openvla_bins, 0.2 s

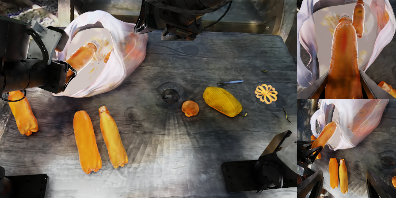R 8 -141 436, -56 17 81, 82 5 57, 65. L -210 -73 527, 25 -20 95, 93 32 -18, 43. Camera 550, 3 -51 -86

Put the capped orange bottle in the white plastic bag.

170 132 120 151 143 102 172 135 117 151 129 120 142 82
